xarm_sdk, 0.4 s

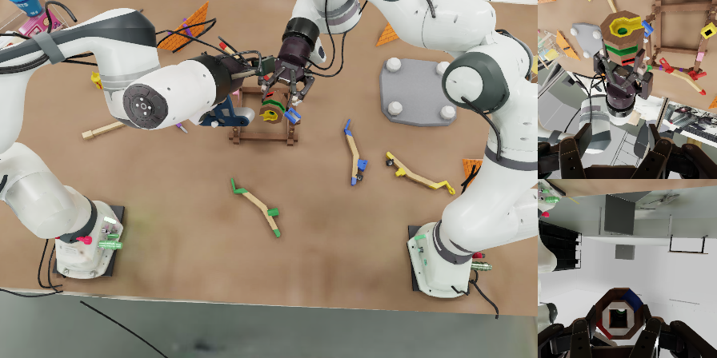R 247 -9 375, -96 27 -4, -27 -96 -10, 57. L 275 40 492, 70 -41 -59, 17 89 -42, 72. Camera -262 -6 1205, 35 0 -94, 5 -100 2
right.set_servo_cartesian([247.0, -8.7, 375.3, -111.5, 83.9, 52.8])
right.set_gripper_position(548)
left.set_servo_cartesian([274.8, 40.1, 491.5, -144.5, 43.7, -164.5])
left.set_gripper_position(695)

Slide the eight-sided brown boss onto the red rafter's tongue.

right.set_servo_cartesian([315.2, 8.7, 443.1, -65.9, 73.5, 88.2])
right.set_gripper_position(165)
left.set_servo_cartesian([274.7, 40.0, 491.5, -144.5, 43.7, -164.5])
left.set_gripper_position(693)
